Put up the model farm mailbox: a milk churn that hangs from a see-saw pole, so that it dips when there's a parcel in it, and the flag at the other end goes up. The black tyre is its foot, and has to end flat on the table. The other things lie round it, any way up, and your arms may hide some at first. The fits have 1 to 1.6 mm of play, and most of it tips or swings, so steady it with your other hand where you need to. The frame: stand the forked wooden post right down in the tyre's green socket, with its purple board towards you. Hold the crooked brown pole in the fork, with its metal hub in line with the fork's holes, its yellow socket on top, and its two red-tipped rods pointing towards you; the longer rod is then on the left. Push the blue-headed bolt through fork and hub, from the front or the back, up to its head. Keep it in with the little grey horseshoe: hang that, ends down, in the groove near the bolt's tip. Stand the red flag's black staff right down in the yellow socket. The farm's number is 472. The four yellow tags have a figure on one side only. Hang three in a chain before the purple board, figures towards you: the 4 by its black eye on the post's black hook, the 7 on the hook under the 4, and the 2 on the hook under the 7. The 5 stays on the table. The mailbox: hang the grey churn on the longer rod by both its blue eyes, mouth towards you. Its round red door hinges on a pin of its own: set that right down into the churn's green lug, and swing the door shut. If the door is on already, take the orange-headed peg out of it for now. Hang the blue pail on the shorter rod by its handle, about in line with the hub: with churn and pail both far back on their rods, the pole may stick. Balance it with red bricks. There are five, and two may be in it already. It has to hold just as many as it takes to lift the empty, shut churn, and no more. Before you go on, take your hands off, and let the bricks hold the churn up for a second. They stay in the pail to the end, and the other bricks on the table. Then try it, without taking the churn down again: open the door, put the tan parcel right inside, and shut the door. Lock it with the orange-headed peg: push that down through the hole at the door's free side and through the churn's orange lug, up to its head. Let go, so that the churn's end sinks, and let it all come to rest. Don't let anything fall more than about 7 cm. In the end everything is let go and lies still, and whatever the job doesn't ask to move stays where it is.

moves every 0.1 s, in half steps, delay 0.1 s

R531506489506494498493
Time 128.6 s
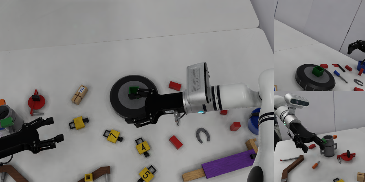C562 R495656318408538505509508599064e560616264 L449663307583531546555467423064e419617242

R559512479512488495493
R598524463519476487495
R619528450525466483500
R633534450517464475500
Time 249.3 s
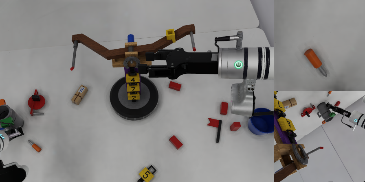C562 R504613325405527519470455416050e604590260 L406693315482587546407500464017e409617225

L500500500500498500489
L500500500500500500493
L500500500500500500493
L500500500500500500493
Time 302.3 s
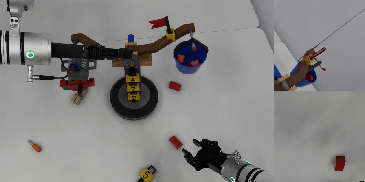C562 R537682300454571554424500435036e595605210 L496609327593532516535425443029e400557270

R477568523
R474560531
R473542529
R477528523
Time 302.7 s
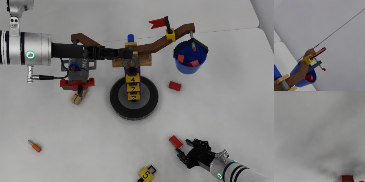C562 R534696305455571554424500435036e592610218 L496609327593532516535425443029e400557270

R483512513
R494504504
R498500500498500500474
R498500500498500500474
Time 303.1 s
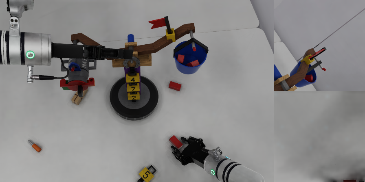C562 R532698306454571553424500435027e591612221 L496609327593532516535425443029e400557270

R496498502500500500483e506496506
R496498500500500500491e508496506
R502498502502498498491
R502498502500500500491
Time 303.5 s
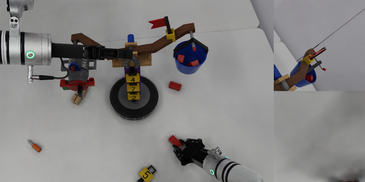C562 R532698306454571553424500435020e591612221 L496609327593532516535425443029e400557270

hold
hold
hold
hold
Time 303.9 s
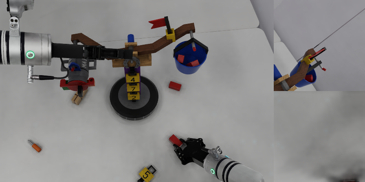C562 R532698307454571553424500435020e591612222 L496609327593532516535425443029e400557270

hold
hold
R500478500
R500456500
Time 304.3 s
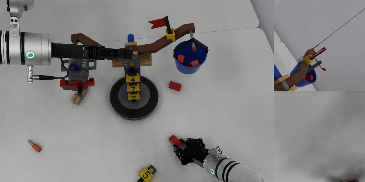C562 R531696307454571553424499435020e593611222 L496609327593532516535425443029e400557270

R500430500488500507490
R498416500475498515490
R497392514465496516490e579436596
R495382516455498516490e578418626
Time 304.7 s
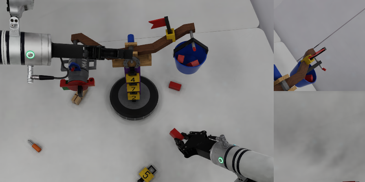C562 R531682307448574544424484437020e597607226 L496609327593532516535425443029e400557270

R501380526458504502490
R501390526456514494490
R499404526465518482490
R501412530471524473490
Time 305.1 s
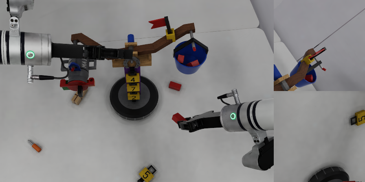C562 R530659311450583523419463455020e605591252 L496609327593532516535425443029e400557270

R500418532480530463490
R502418540488536459490
R506412550500544456490
R505406558508554454490
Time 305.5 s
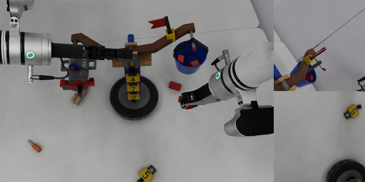C562 R532644317479596519403481486020e595576278 L496609327593532516535425443029e400557270

R501416568522556463490e380416578
R500430574532560470490e383436554
R503464564529546479490
R493490552523528489490
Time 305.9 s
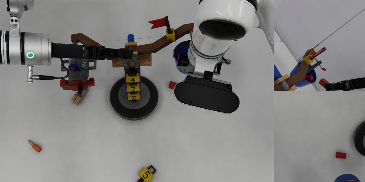C562 R534629331514593535404504529020e574561293 L496609327593532516535425443029e400557270

R499504524510514496490
R498502506
hold
hold
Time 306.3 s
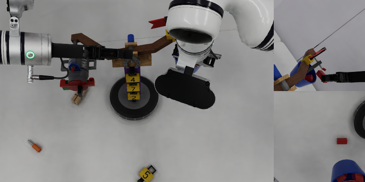C562 R534629336520590540407504538020e568562294 L496609327593532516535425443029e400557270

hold
R500512508500502498490
R499524518502502496490
R499528520
R497526520
R501524520
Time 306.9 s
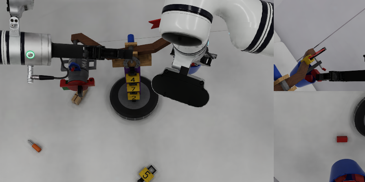C562 R533632339522589541408505538020e566563295 L496609327593532516535425443029e400557270

R499522518
R500512508500500498514
R500506500500500498507
hold
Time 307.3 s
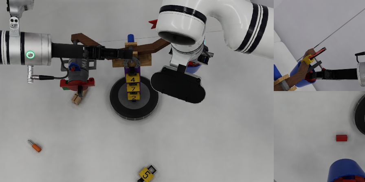C562 R533635342522589541408505538025e565565295 L496609327593532516535425443029e400557270

hold
hold
hold
hold
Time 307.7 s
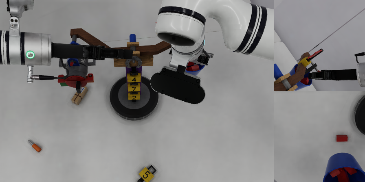C562 R533636342522589541408506538027e565565295 L496609327593532516535425443029e400557270

R501480480
R500460462
R500454460
R502458462
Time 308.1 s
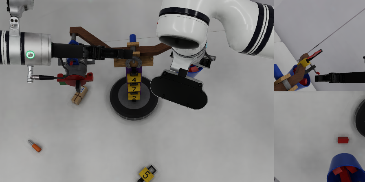C562 R533630336523589540408506539027e566563295 L496609327593532516535425443029e400557270

R501476478
R500490496
hold
hold
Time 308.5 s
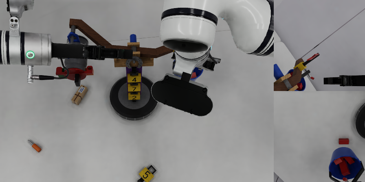C562 R533627333523589541408506538027e566561295 L496609327593532516535425443029e400557270

hold
hold
hold
hold
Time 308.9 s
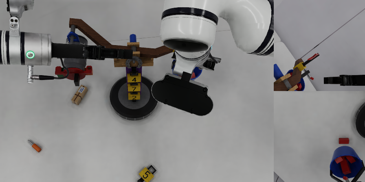C562 R533627333523588541408506538027e566561295 L496609327593532516535425443029e400557270

hold
hold
hold
hold
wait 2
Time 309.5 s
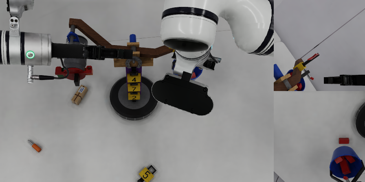C562 R533627333523588541408506538027e566561295 L496609327593532516535425443029e400557270

hold
hold
hold
hold
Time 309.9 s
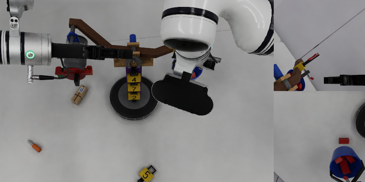C562 R533627333523588541408506538027e566561295 L496609327593532516535425443029e400557270

hold
hold
hold
hold
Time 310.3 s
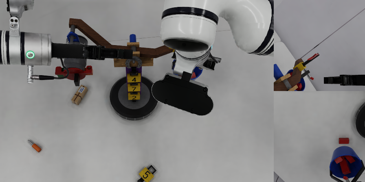C562 R533627333523588541408506538027e567560295 L496609327593532516535425443029e400557270

R480490495500490510500
R458478490499478520500
R450472490498464532500
R450472490498452538500
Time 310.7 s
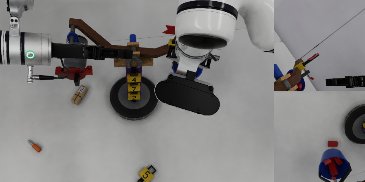C562 R525623332503591542403493522027e574561292 L496609327593532516535425443029e400557270

R466478490502452542500
R474486491504456544500
R484494493504462546500
R486494493504466548500
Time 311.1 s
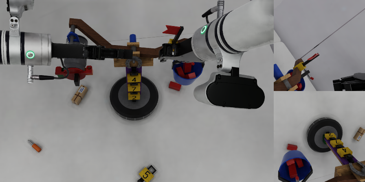C562 R516617330460583539408463485027e593568281 L496609327593532516535425443029e400557270

R484494491504470546500e560570419
R480494491504472546500
R472490491506474544500
R469488488504478540500
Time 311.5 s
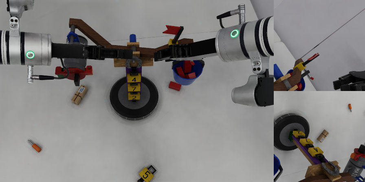C562 R513615329431566531428442463027e602580269 L496609327593532516535425443029e400557270

R463484488502482532500
R464482490503488524500
R478490493501494514500
R494500496
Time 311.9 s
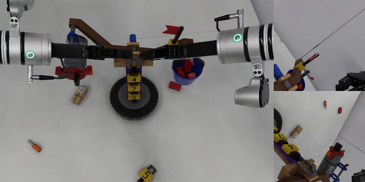C562 R506611327416550524446431452027e600590266 L496609327593532516535425443029e400557270

hold
hold
hold
L500498504502500500500e500502500
L499490514504496498500e496502498
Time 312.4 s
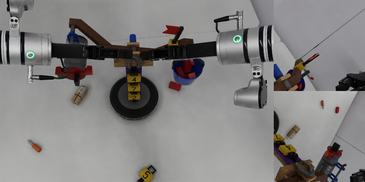C562 R506611327416548523447430453027e600591265 L496609327593532516535426443029e400557270

L499480528508490494500e492500494
L496472538510484492500e487496489
L492464550512478493500e483494485
L483460557514474495500e479494481
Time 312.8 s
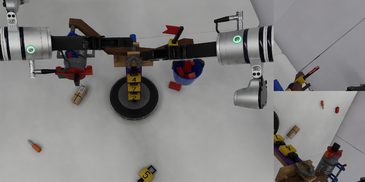C562 R506612327416548523447430453027e600591265 L496604333593527526537428441029e398557269

L473460559514470497500e475494479
L463464558512466499500e473492475
L455474554508466502500e473490475
L448484547506466506500e473490473
